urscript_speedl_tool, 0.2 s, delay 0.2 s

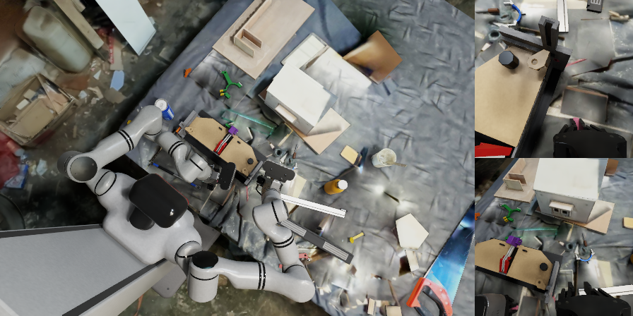R 116 1130 121, 7 93 37, 93 7 -36, 26. L -83 1280 130, 15 99 -4, -30 0 -95, 10. Camera 1321, 0 98 17, 100 0 0

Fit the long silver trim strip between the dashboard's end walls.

speedl(in_tool([0.000, 0.000, 0.000, 0.00, 0.00, 0.00]), a=5) # right
rq_move(149) # right
speedl(in_tool([0.001, 0.000, -0.002, 0.00, 0.00, 0.00]), a=5) # left
rq_move(255) # left
